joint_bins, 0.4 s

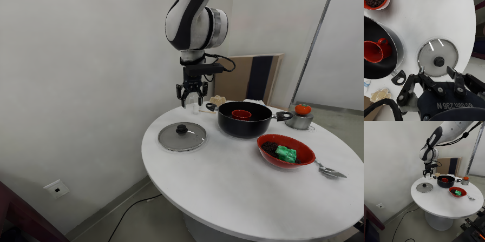R joints 16 41 -10 -82 8 123 7, 715 118 163, -1 4 -100, 5 100 4, 73. Camera 245 356 370, 82 -32 -47, -40 -92 -7

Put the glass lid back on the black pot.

132 140 129 141 126 128 130 210
